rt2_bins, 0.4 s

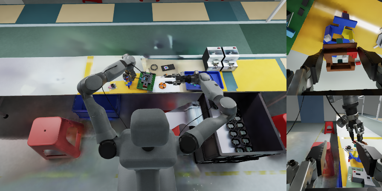R 523 -163 243, 1 100 -1, 100 -1 0, 48. L 626 141 129, 27 11 -96, -43 90 -2, 51. Camera -160 26 1257, 47 -1 -88, -2 -100 0

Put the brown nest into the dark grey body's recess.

0 128 128 128 128 128 128 135 134 92 125 128 124 99 161
